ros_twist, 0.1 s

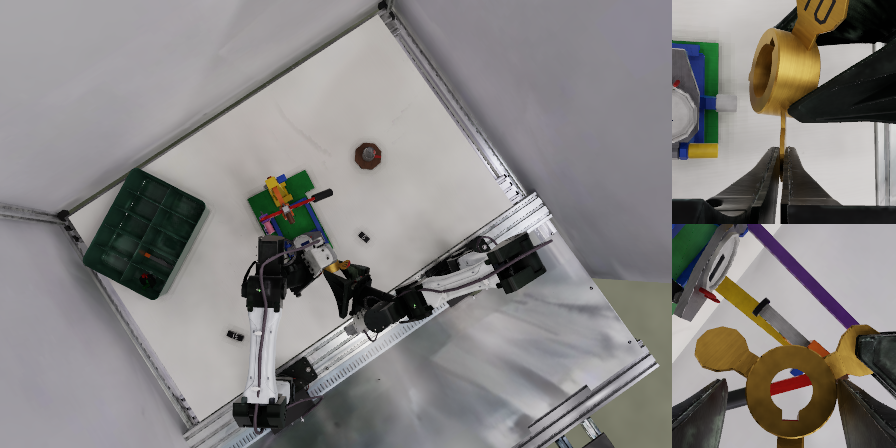R 187 0 173, 74 51 -43, 1 63 77, 63. L 210 45 206, -22 -62 -75, -97 7 24, 2. Camera 205 -15 1425, 6 -4 -100, -56 -83 0

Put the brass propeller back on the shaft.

right_twist: {linear: {x: -0.006, y: 0.001, z: 0.000}, angular: {x: 0.00, y: 0.00, z: 0.00}}
right_gripper: {position: 0.064}
left_twist: {linear: {x: 0.000, y: 0.000, z: 0.000}, angular: {x: 0.00, y: 0.00, z: 0.00}}
left_gripper: {position: 0.000}
